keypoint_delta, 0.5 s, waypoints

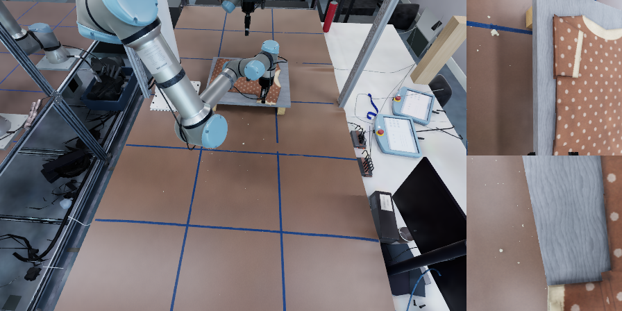R 159 883 972, 0 100 -1, 27 1 96, 12. L 80 775 1449, -4 86 -50, -8 -50 -86, 36. Camera 1002, 0 82 57, 100 0 0

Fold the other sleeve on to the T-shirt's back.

R491467530524496483516500461 L500500500500497496500502504
